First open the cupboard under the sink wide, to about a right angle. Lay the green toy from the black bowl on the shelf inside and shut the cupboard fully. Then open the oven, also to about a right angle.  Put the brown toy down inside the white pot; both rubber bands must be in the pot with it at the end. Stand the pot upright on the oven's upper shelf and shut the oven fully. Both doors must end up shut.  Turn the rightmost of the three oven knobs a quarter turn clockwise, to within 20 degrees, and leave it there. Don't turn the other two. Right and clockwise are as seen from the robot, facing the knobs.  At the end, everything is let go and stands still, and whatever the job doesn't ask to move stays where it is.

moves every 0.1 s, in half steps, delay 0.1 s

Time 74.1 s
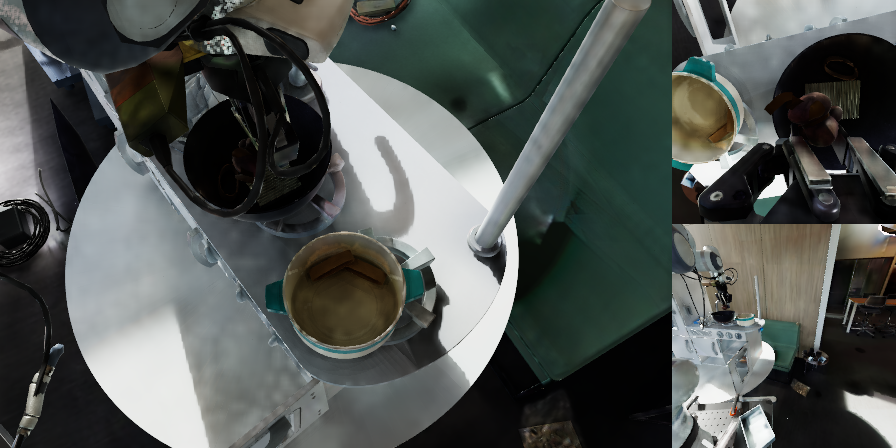C564 R487609319503600500466501594036e415547221

R537492405501558501490
R534494408503558500490
R534496408503560500490
R533496409503560500490
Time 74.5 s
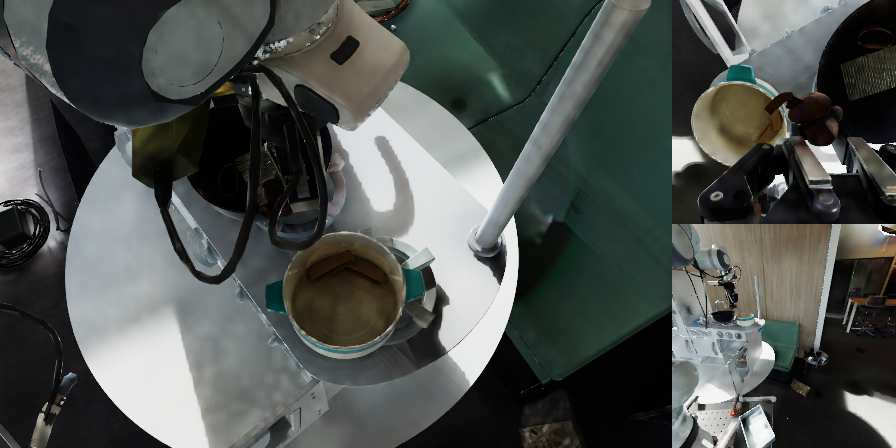C564 R496608306504600499492502600036e415545216

R534496411503560500490
R532510415503558500490
R532526418504556502490
R517552440504542502490
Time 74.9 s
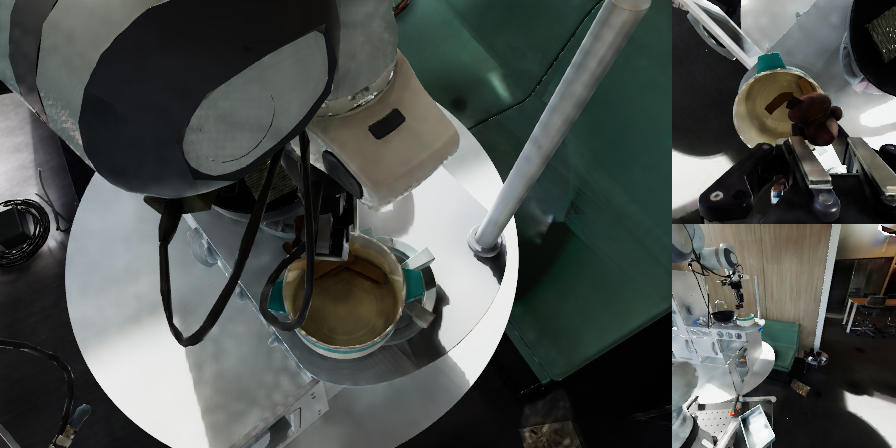C564 R504608294503600497519503598036e416543213

R507572461506530500490
R496560481506518497490
R489560491506512497490
R487552495506508497490
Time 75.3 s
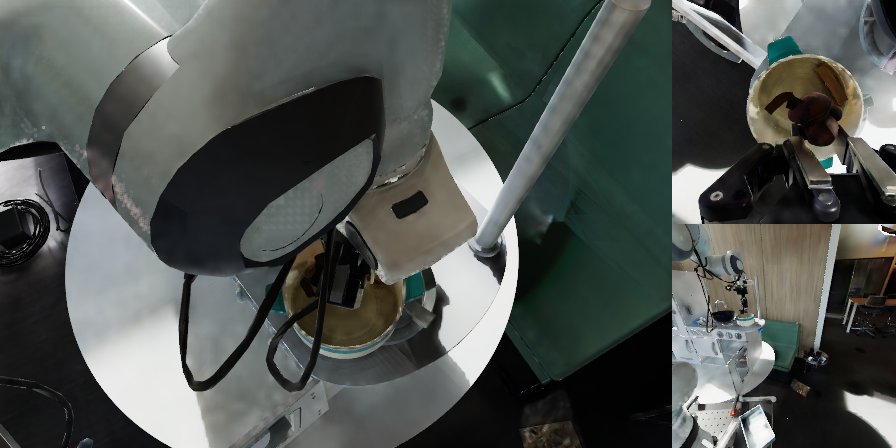C564 R506618290502600496528503596036e416543211

R487548498507508496490
R487536498506508497490
R487532498506506497490
R489528500506506497490
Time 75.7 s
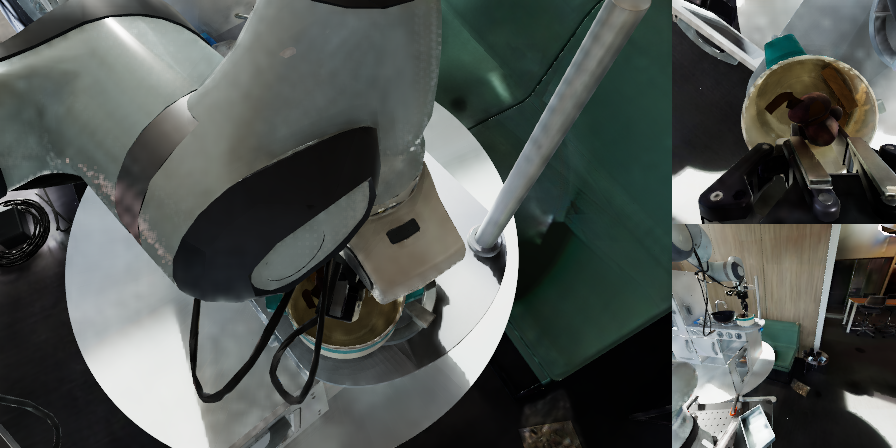C564 R506624289502600496528503596036e416543211

R490526501507506496490
R490526501506506497490
R490524501506506497490
R490524501506506497490
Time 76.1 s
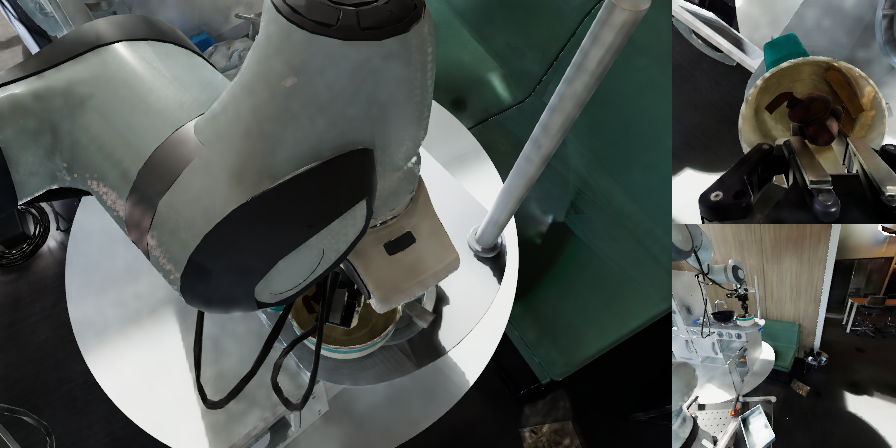C564 R506627289502600496528503596036e416543212

R491524503506506497490
R491520503506506497490
R493514504506506497490
R493510504506506497490
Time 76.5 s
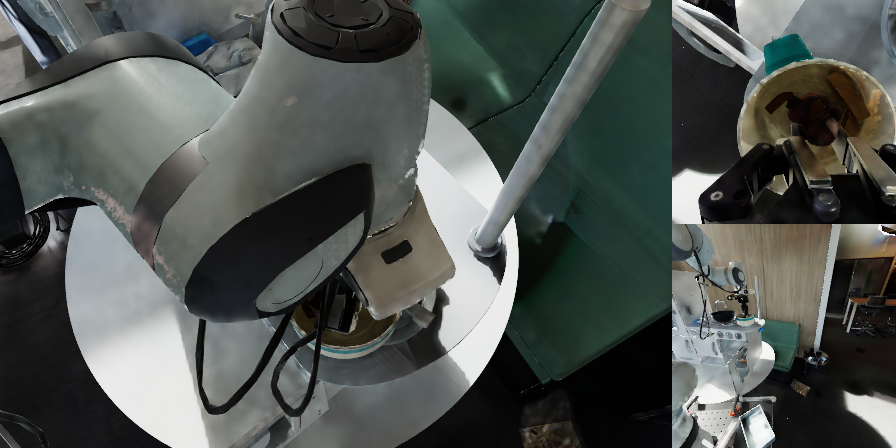C564 R505629289502600496528503596036e416543212

R493508504506506497490
R494506505504506496490
R494506505504506496490
R493504501504506496490
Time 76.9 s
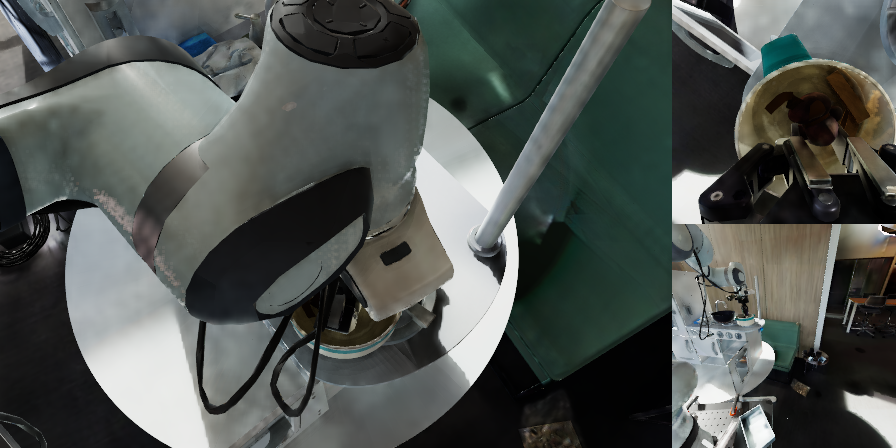C564 R505630290502600497529502596036e416543211

R493502498
R495496494
R496494493
R497492494
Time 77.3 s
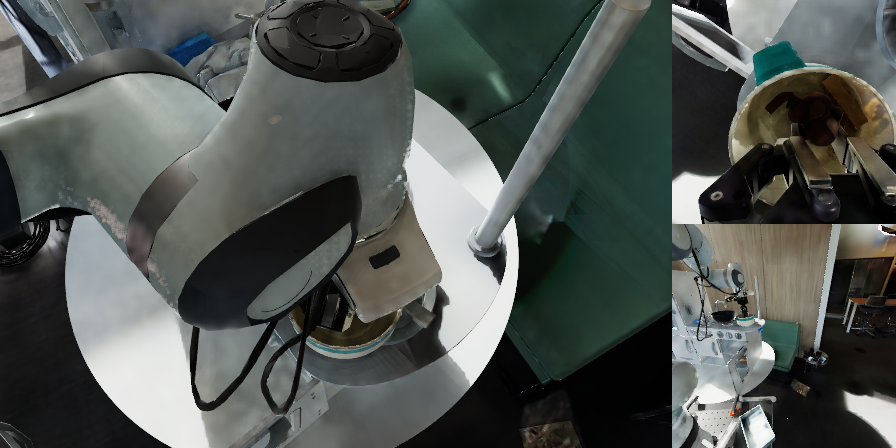C564 R505631290503600499531500595036e415542211

R499496496
hold
hold
R503504503
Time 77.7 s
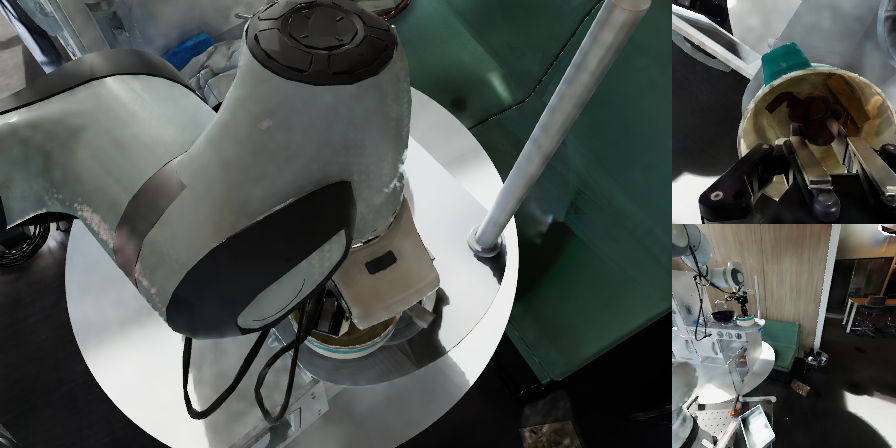C564 R504630289504600499532500595036e414541210

R503502503
R503502503
R503502503
R504502502
R504502502
R504502502
R504502502
R504502502
R504502502
R504502502
R503500503
hold
hold
R503498503
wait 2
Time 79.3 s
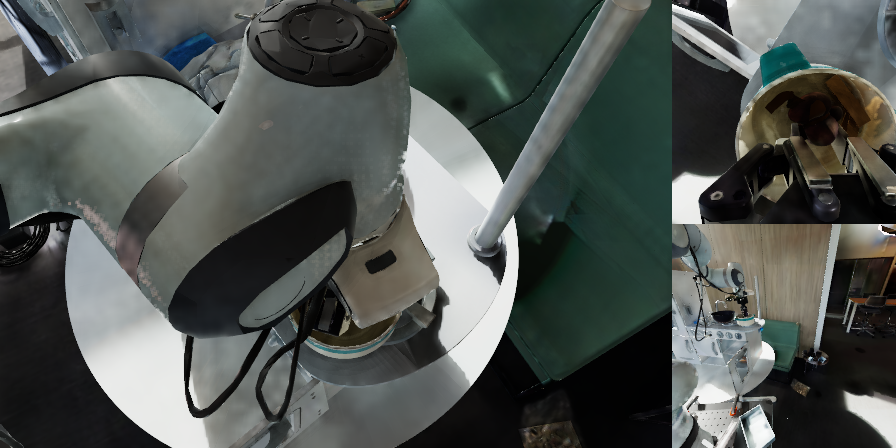C564 R504630289504600499531500595036e414542210

hold
hold
hold
hold
R499500499499498501514
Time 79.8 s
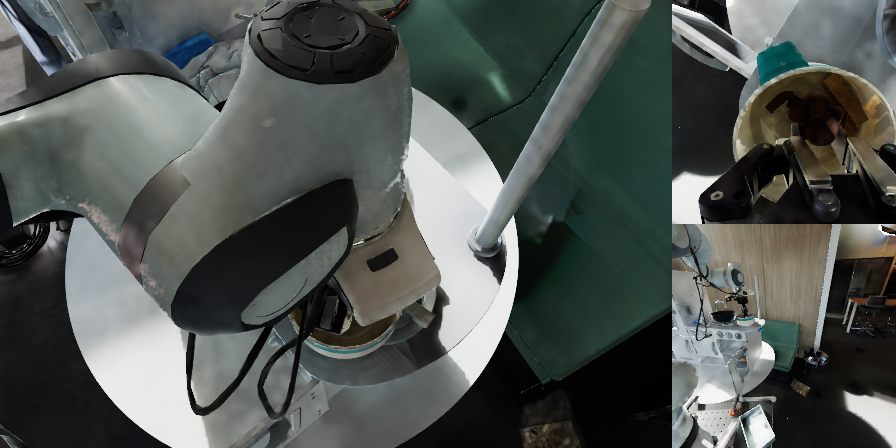C564 R505630290504600499531500595036e415542210

R499500499499498501512
R497500497499498501512
R497500497499498501506
R497498497
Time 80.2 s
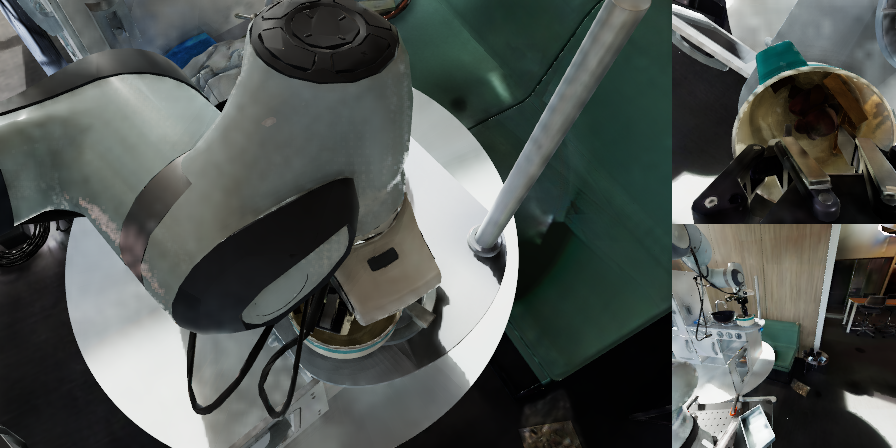C564 R505630290504600499531500595048e415542211

R497498497
R497498497
hold
hold
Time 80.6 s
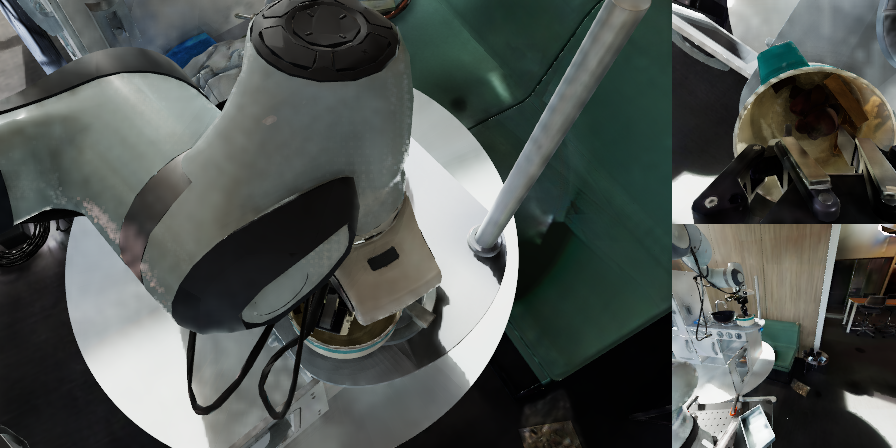C564 R505630289503600499531500595048e415542211

hold
hold
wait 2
R500470500
R500440500
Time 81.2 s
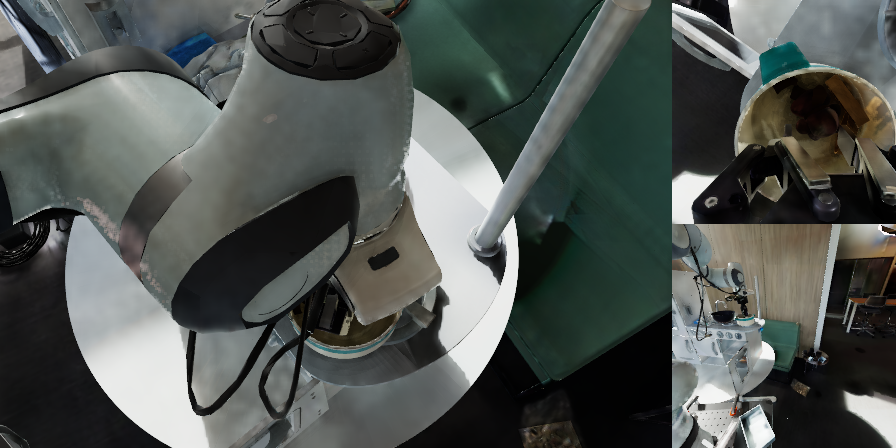C564 R504630289503600498531501595048e415542211

R501406499
R502382496502500496500
R498394486501494480500
R497414476500486467500
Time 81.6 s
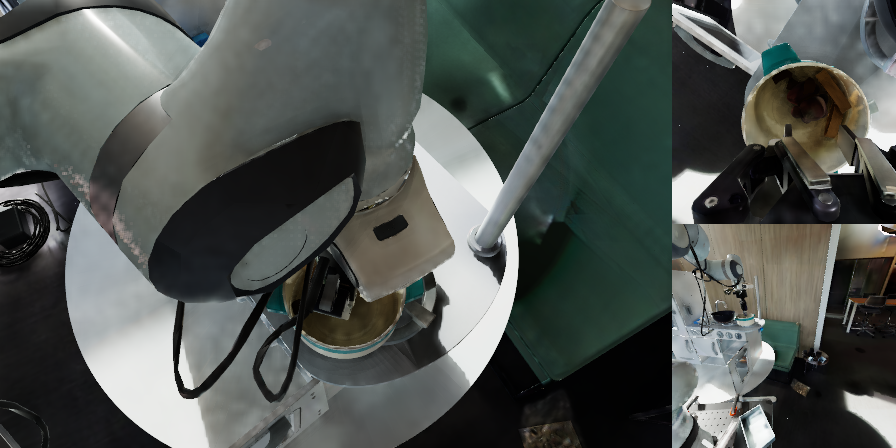C564 R506616290505600499530500595048e413541209

R490450469497482459500
R481478471500480453500
R477498470502480452500
R471506467503480451500
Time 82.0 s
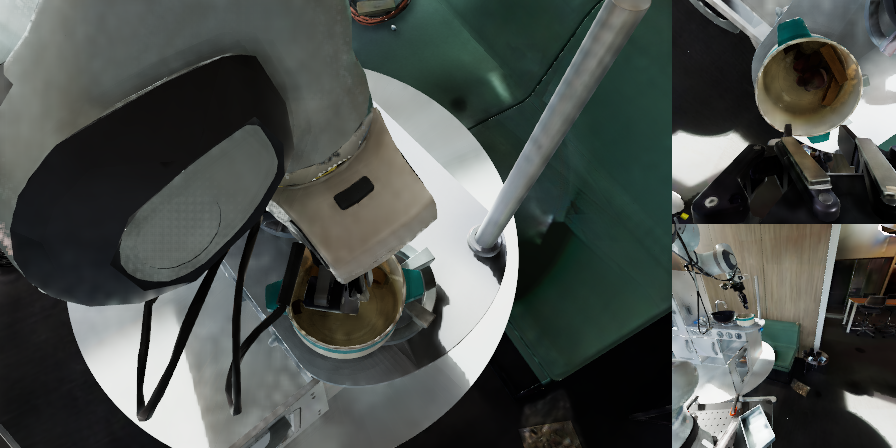C564 R508609287526596496520498598048e407537202

R469506464504480452500
R467502465506478451500
R464500465507478452500
R463500466507476452500
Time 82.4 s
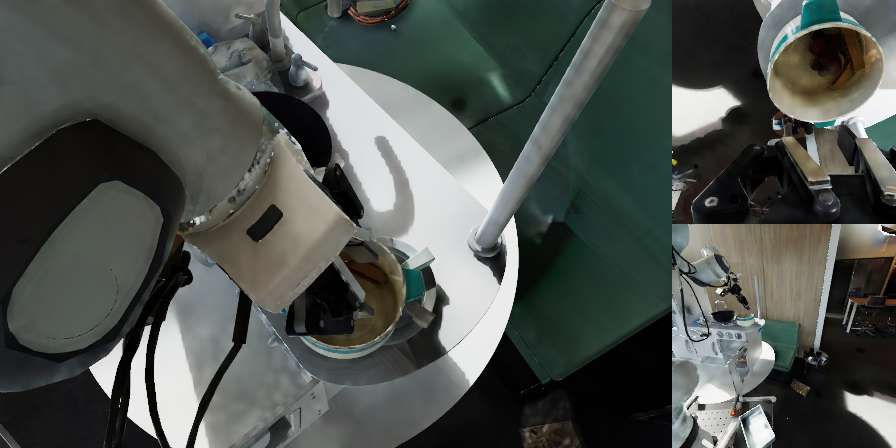C564 R508608283550587498509497600048e400534193

R461502468507476455500
R461502468507476455500
R463502469507476455500
R461504470507476458500
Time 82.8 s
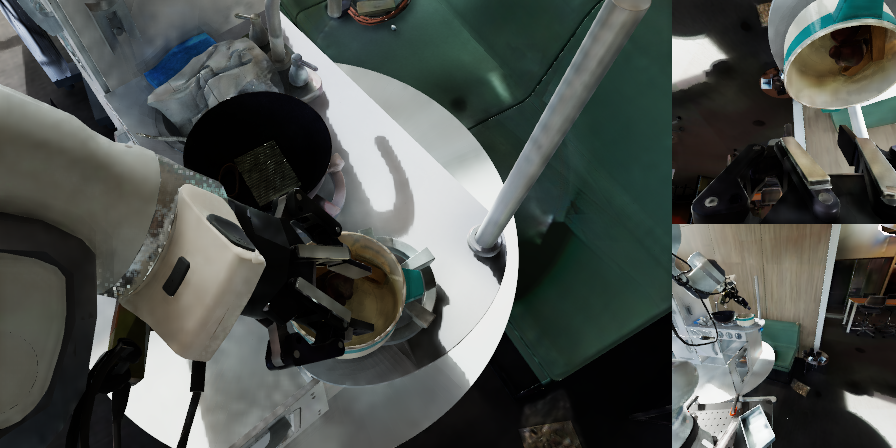C564 R508607279570572503498498600048e394532185

R463506478508480471500
R461506479506480475500
R464504482507480472500
R464502485506480475500
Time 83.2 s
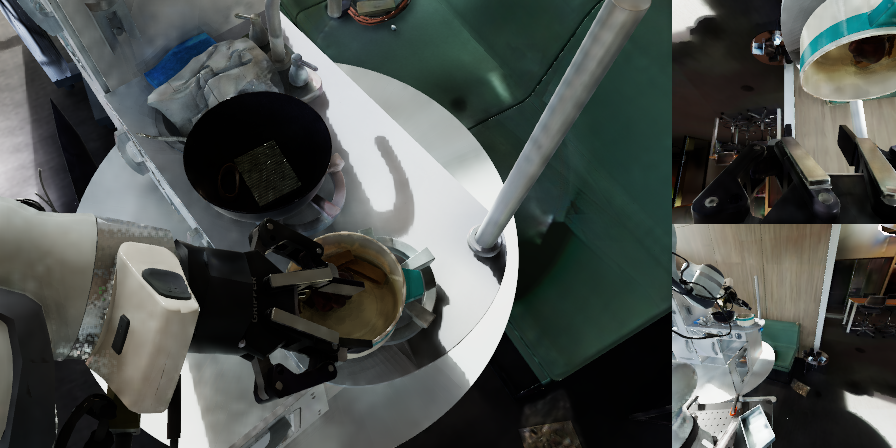C564 R507606276581558509489500599048e390532181

R462508483506482475500
R461508485506482478500
R462510489506484486500
R463512493506488495500
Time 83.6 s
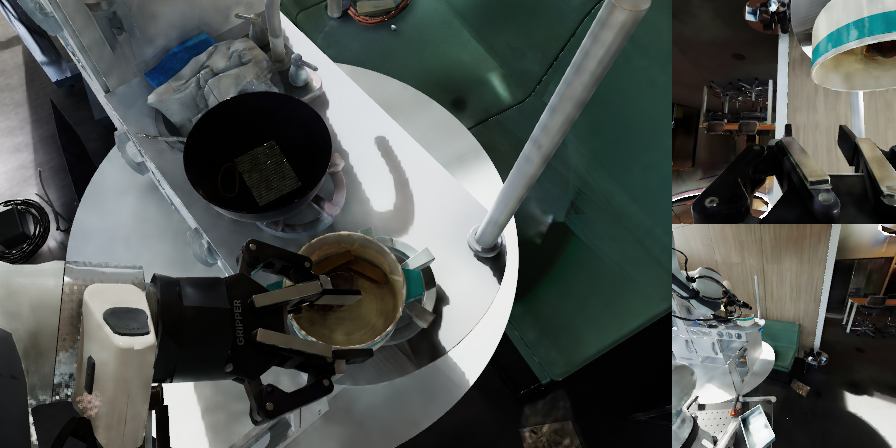C564 R507606274588546514483503599048e388532179

R466512496506490500500
R466510499506492503500
R467512500507492504500
R467514500507492504500
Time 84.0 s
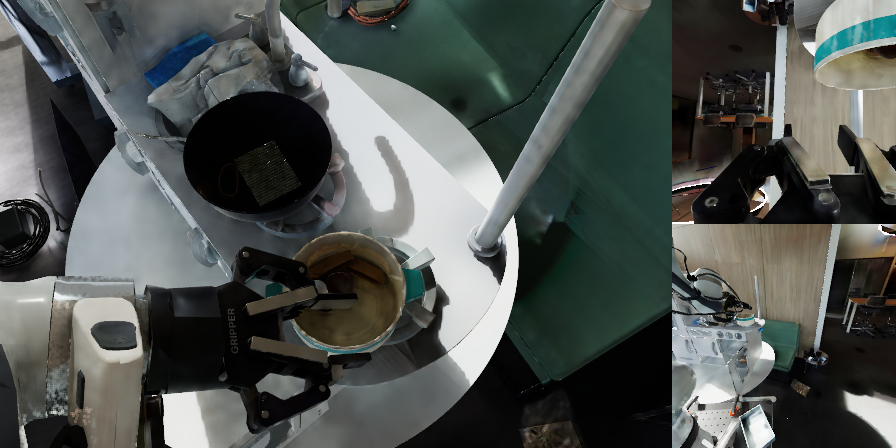C564 R506606274588544515482502598048e386532178

R473512498506494503500
R482506495
R489502497
hold
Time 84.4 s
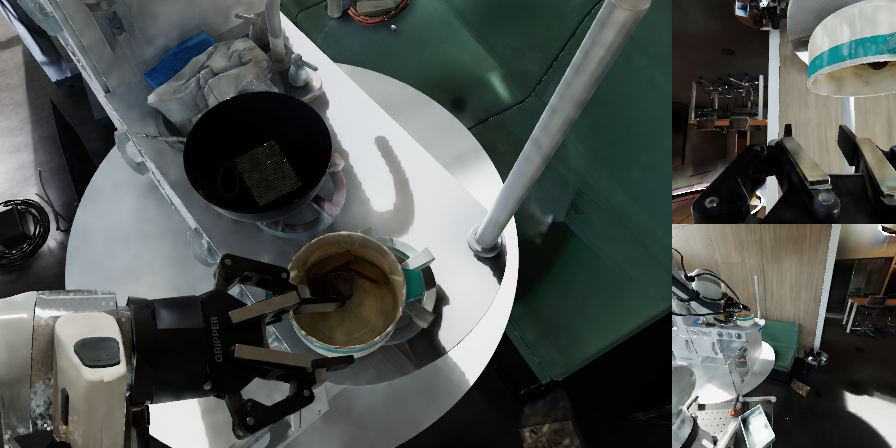C564 R502607273587545518479500598048e385532177

hold
R503500503
R506502503
R506502503
R506502503
R504502504
R504502504
R504502504
R504502504
R504502504
R504500504
R504500504
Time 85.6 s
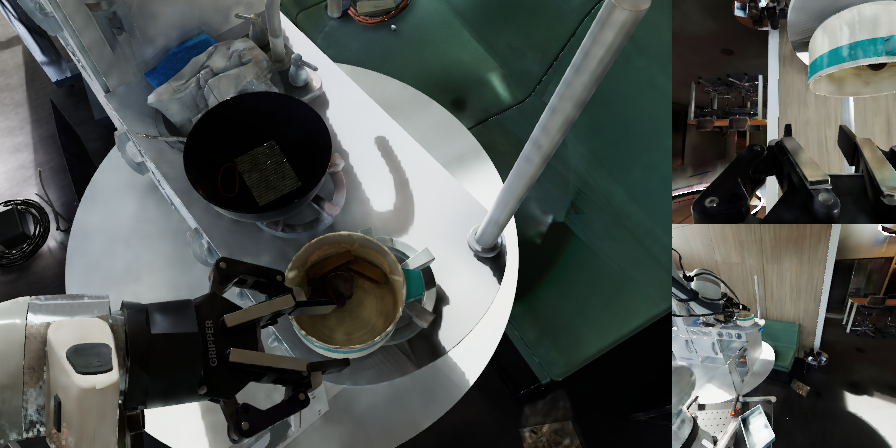C564 R502607273587545519479500598048e384532176

R503498503
hold
hold
hold
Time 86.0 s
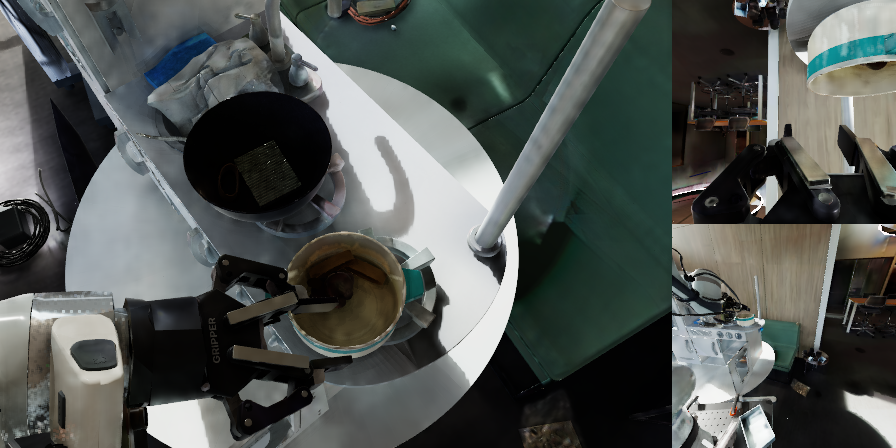C564 R503607273587545519479500598048e385532177

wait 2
R506522500499500501478
R513542502499500501478
R513542502500500500481
R517548501500500500491
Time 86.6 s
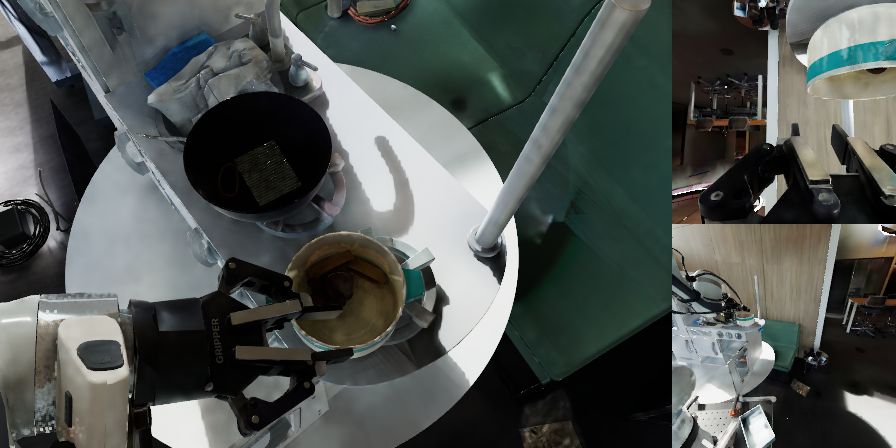C564 R503610274587545519479500598026e386532178

R520542501
R520538501
R520532501
R517524501
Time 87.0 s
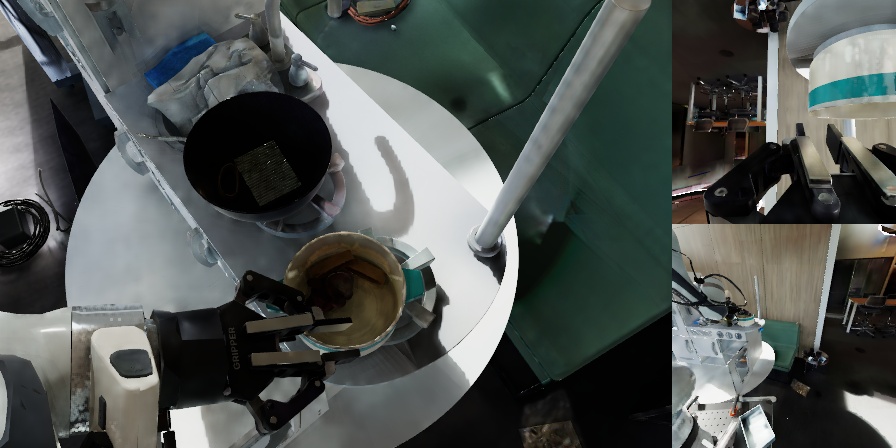C564 R505617274587545519479500598026e389532182

R517518501
R517514501
R517514501
R517514501
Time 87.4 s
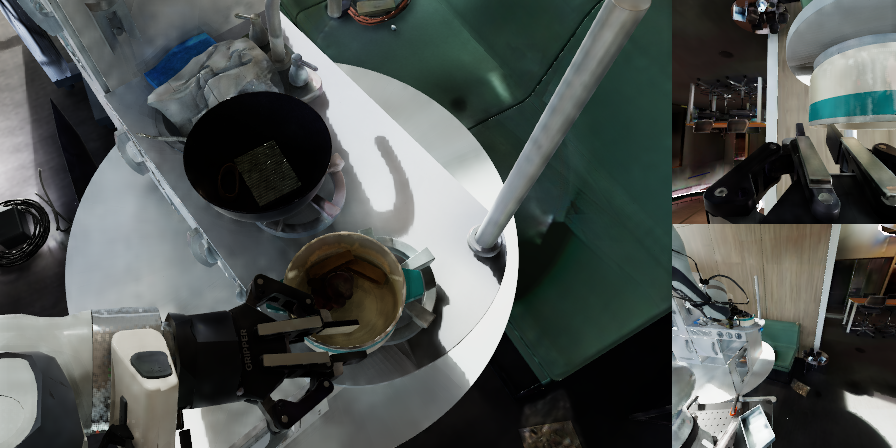C564 R507620274587545519479500598026e392532184

R516516499
R513510499
R511506498
R509500497
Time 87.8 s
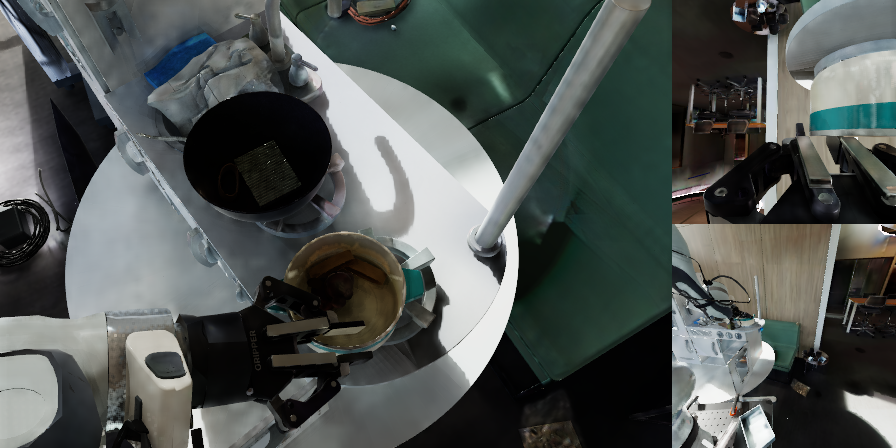C564 R508622275587546519479500598026e393532185

R507498496
R504498496
R504498496
R503498497
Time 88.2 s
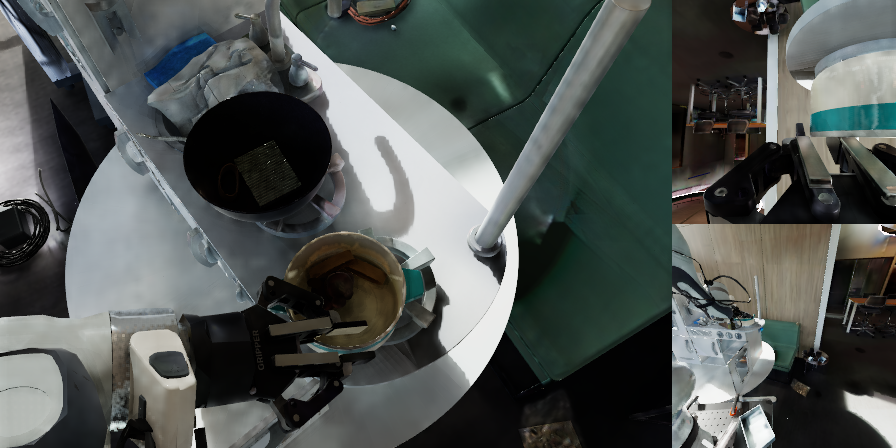C564 R509622275587545519479500598026e394532186

hold
hold
hold
hold
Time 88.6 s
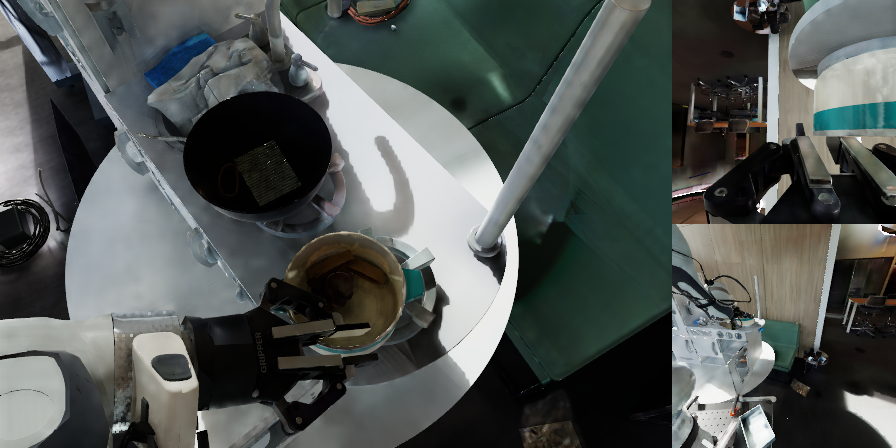C564 R509621274587545518479500598026e394532186

R499500501500500500473
R499500501500500500473
R499500501500500500477
R499500501500500500486
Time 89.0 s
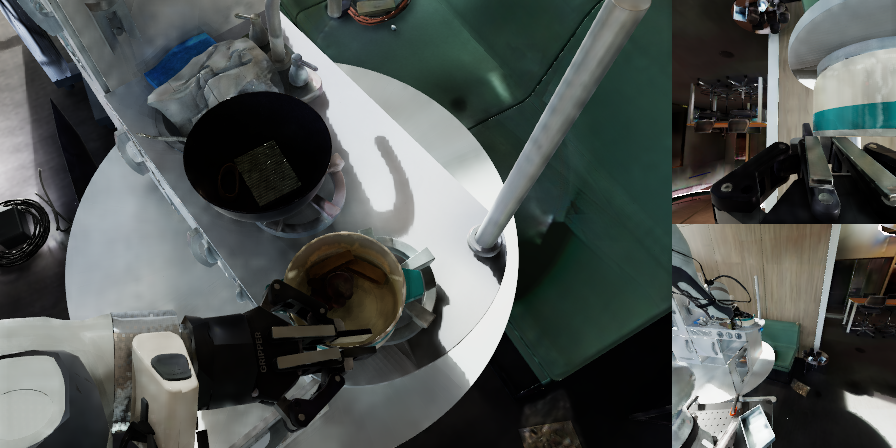C564 R509621274587545519479500598006e394532186

R500500500500500500494
R500500500500500500495
R500500500500500500495
hold
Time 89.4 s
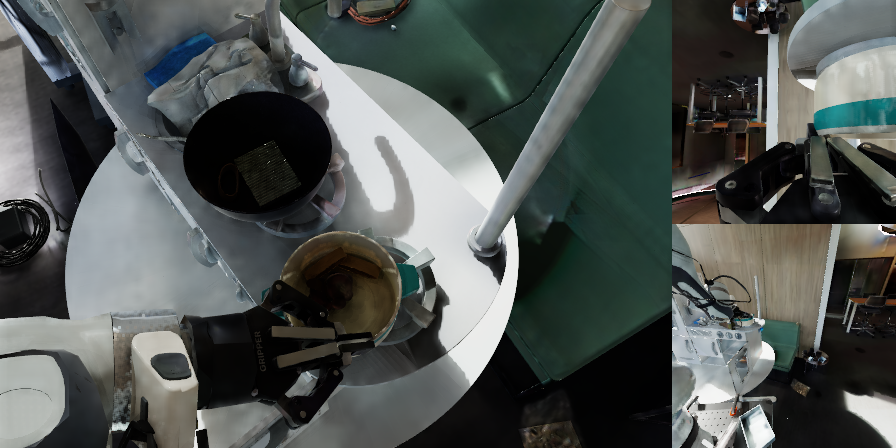C564 R509621275587545519479500598005e393532185

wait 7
R497488497
R495476494
R490464493
R486454488
R486458488
R486468488
R486480488
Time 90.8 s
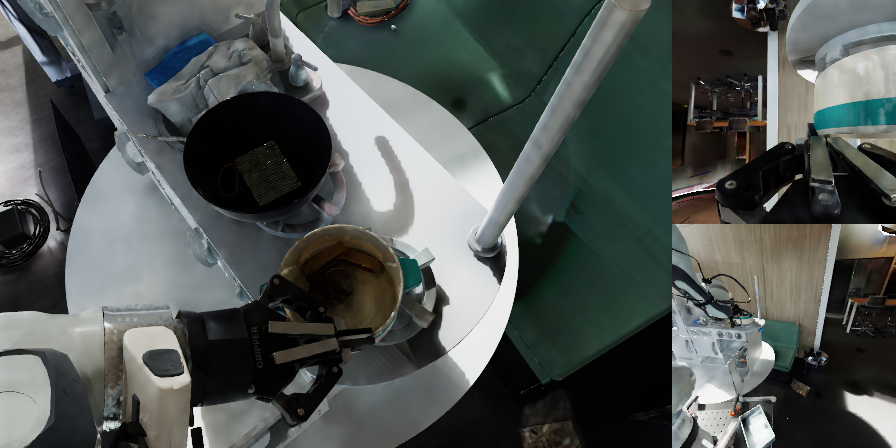C564 R509617275588544519479499598005e392532184

R488490487
R488494487
R488494487
R489492488
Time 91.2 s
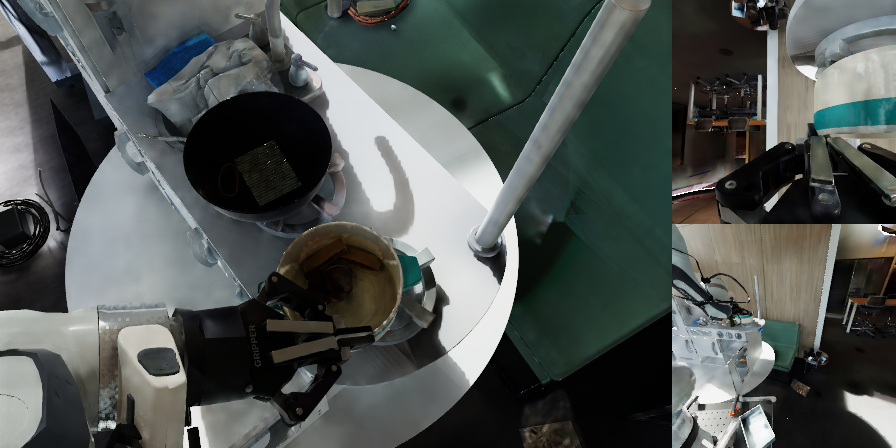C564 R508616274587545519479500598005e391532183

R490494490
R493496493
R496498496
R501502499
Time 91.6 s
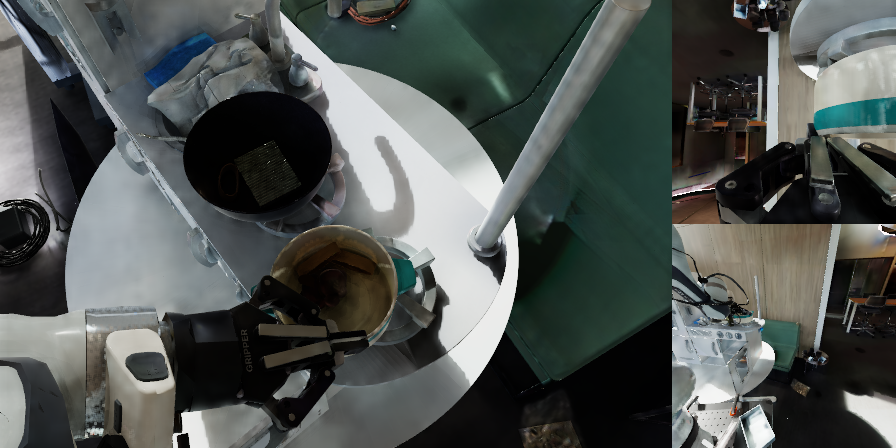C564 R507615273587545519479500598005e390532182

R503502500
R504502502
R503502503
R503502503
R503502503
R503502503
R503502503
R503502503
R503502503
R503502503
R503502503
R503502503
R503500503
R503500503
R503498503
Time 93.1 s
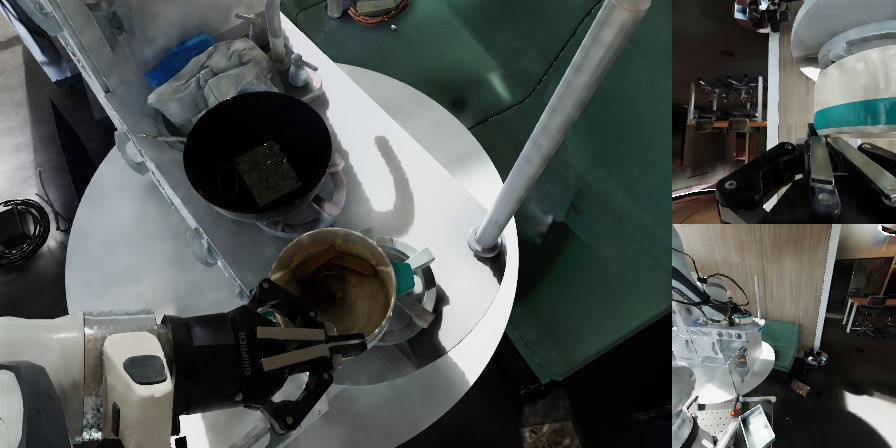C564 R507616273587545519479500598005e389532181

R503498503
R476498487500504500495
R451500472
R439500464500506500495
R418498454499508499495
R404496445499510496495
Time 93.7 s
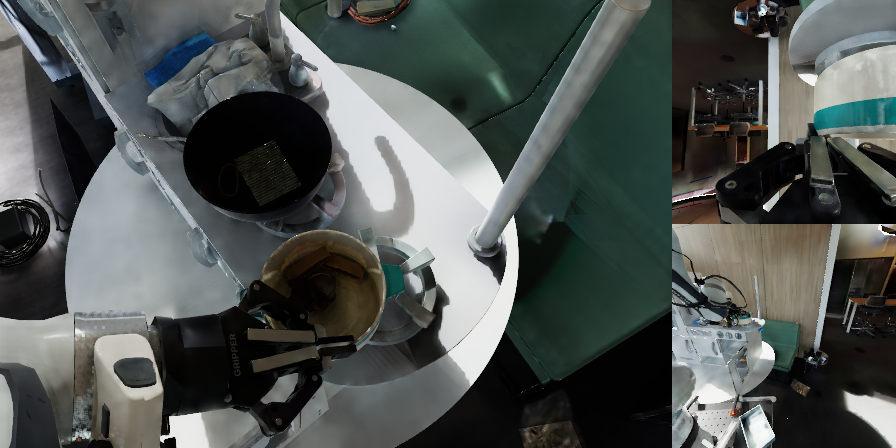C564 R502617272586547518480498598005e387532179

R393498439497512494495
R411496443497510494495
R411502449496510493495
R410510453496512493495
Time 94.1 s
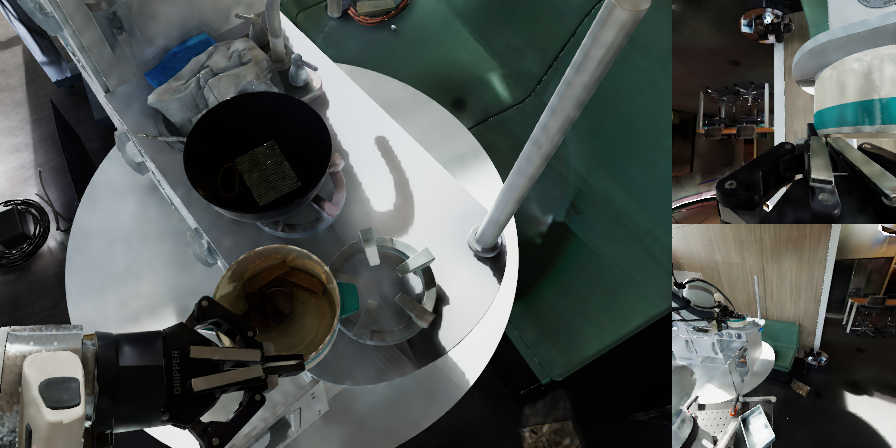C564 R490619268587548515484498599005e380533173

R401518459496512493495
R418514465497510494495
R420520473497510494495
R423524479500512494495
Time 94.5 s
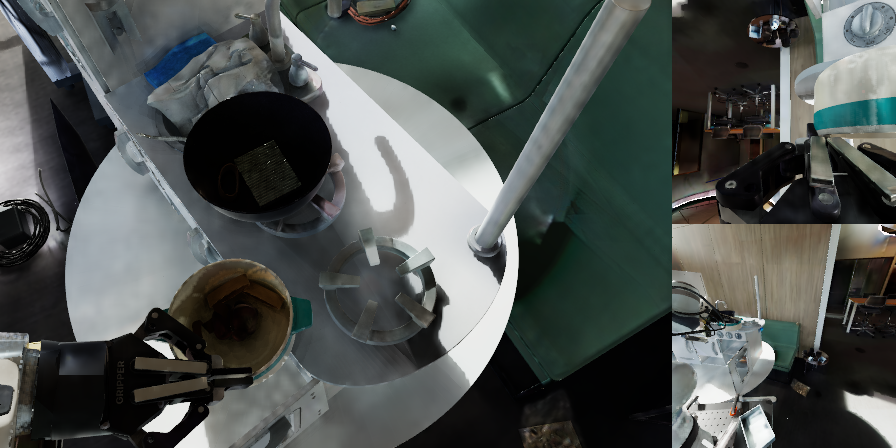C564 R478622267587548512487500599005e375534169

R416532486500512494495
R430526486502510493495
R434532491502512493495
R438540492502512493495
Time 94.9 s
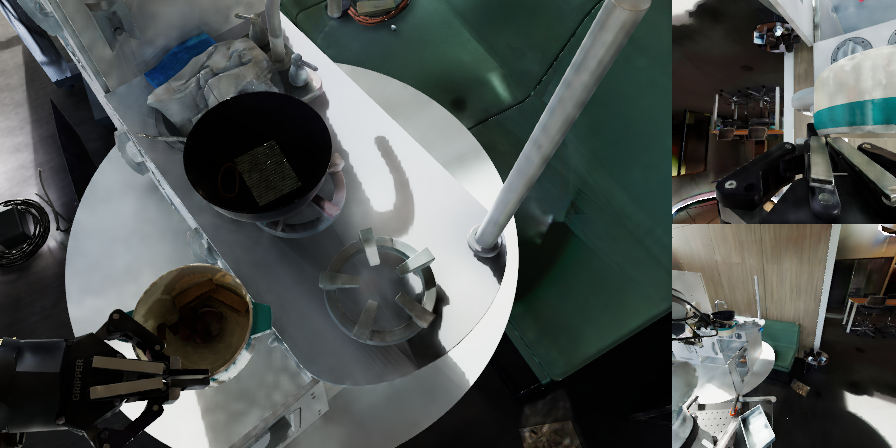C564 R467627268587548509490500599005e374534169

R434552499500514494495
R446544498500512494495
R452554501500512494495
R457562504500512494495
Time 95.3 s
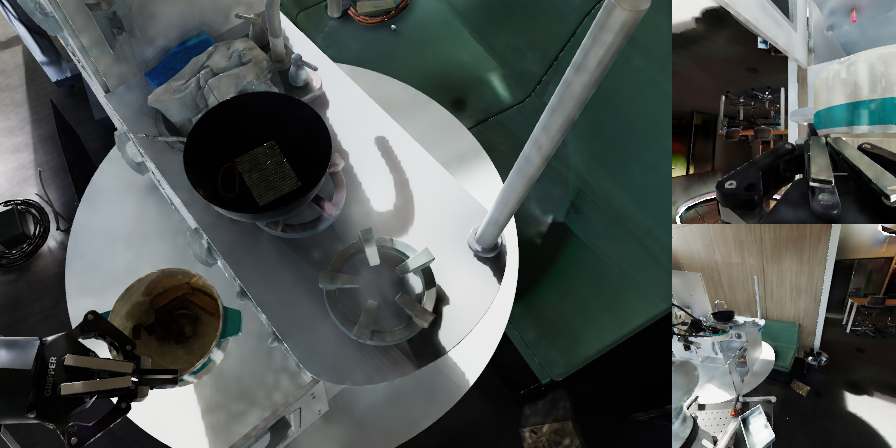C564 R458635269588548506493500600005e375533174

R456572509500514494495
R467558509500512494495
R474564511500512494495
R483570511500512494495
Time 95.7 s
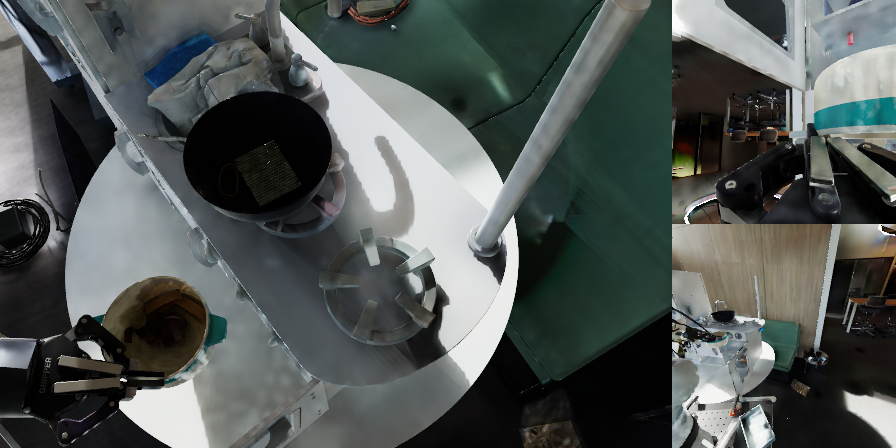C564 R452645271588548503497500600005e380533183

R483580511500514494495
R487566509499510493495
R494570511499508493495
R500574514500508492495
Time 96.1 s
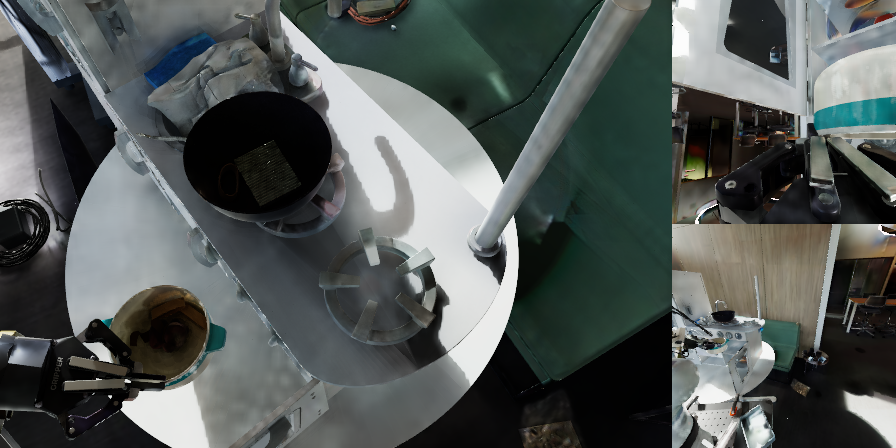C564 R449657272587549498502501600005e387533196

R502582514502508490495
R504566513502506490495
R512568519502506490495
R522568526502504490495
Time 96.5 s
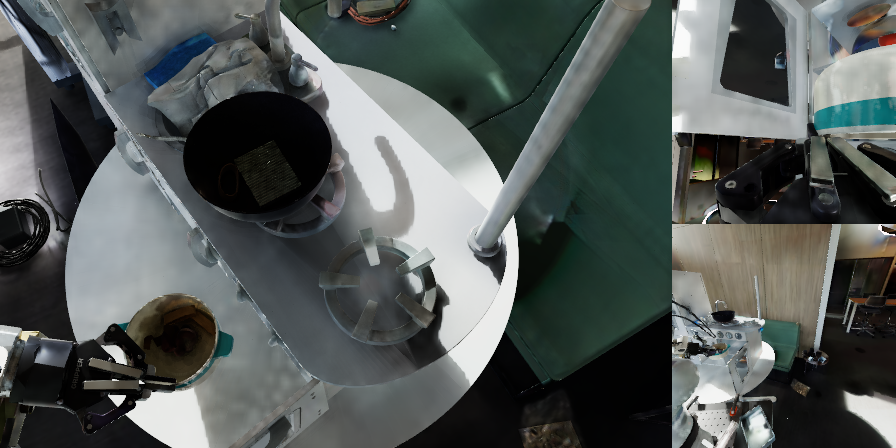C564 R449668273587549495506501600005e395537209

R530574532502504490495
R529558525500504492495
R547544533500502492495
R562528543502500490495
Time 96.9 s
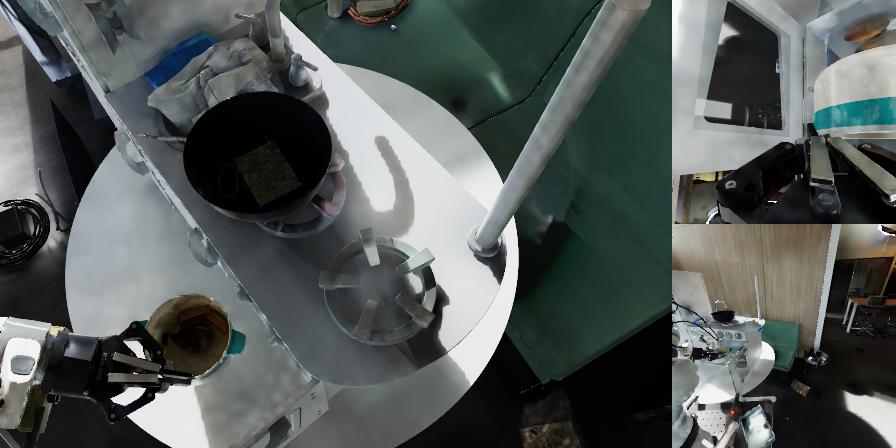C564 R451679277587550493507501600005e403543220

R578516553502498490495
R567506542502500490495
R568504543500498492495
R571502546499496493495
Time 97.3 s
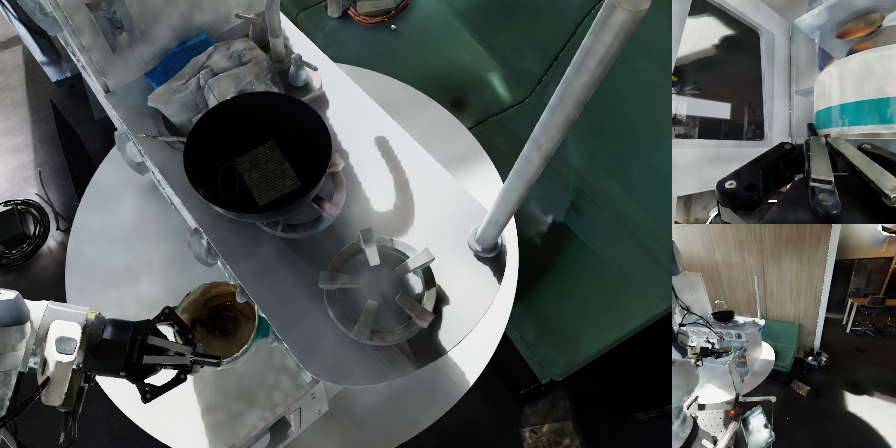C564 R461682284587549494508499600005e408548226

R579498555497494491495
R567498545497494494495
R566502547497494494495
R565506549497492497495
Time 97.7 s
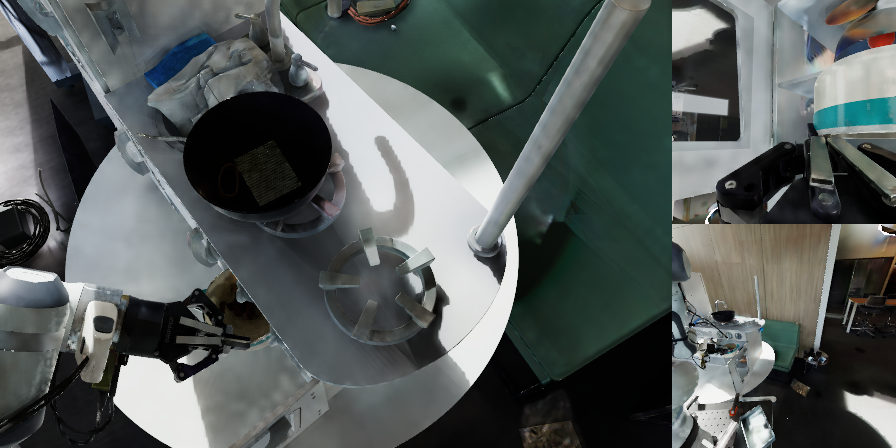C564 R471682291588547494507499600005e412551229

R566506550497492497495
R550504538497494497495
R544504533
R537504531
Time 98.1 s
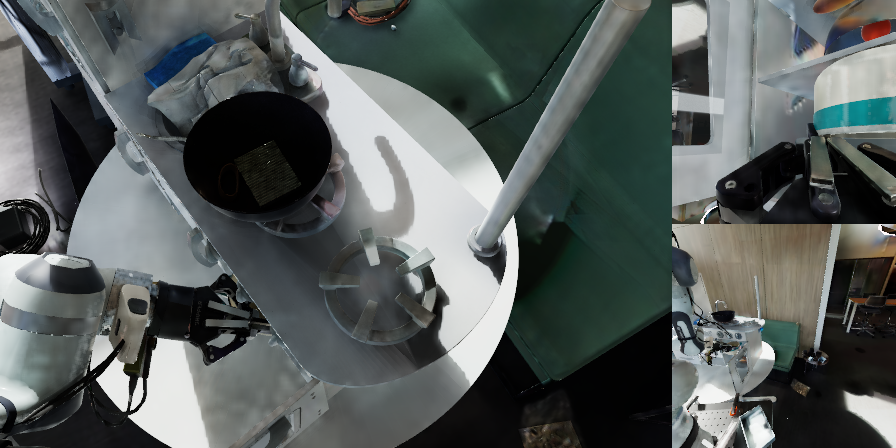C564 R479683296588546495506499600005e416555231

R533504532499494499495
R532502528
R528502524
R522502518497496497495
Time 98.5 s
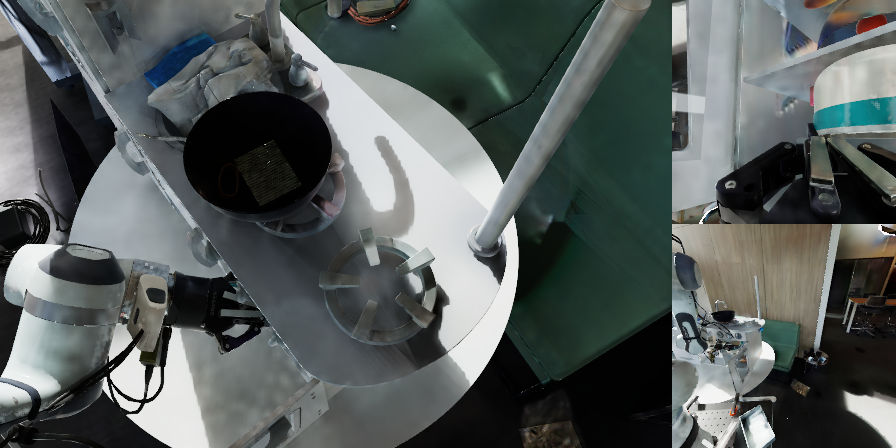C564 R483684300588547496506499600005e418557233

R518506516497496497495
R515508516497494497495
R515508513497494497495
R515508513497494497495
